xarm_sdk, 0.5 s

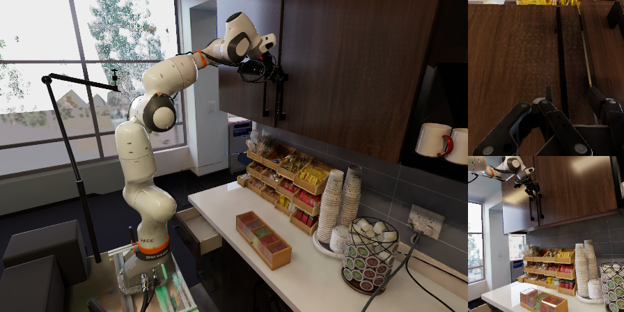R 635 67 840, 71 6 -70, -7 100 1, 49. Camera -129 -869 929, 46 81 -36, 87 -50 0
arm.set_servo_cartesian([635.4, 67.5, 839.7, 179.5, 45.4, -176.2])
arm.set_gripper_position(473)

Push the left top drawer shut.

arm.set_servo_cartesian([556.5, 60.3, 831.4, 180.3, 44.9, -175.6])
arm.set_gripper_position(468)
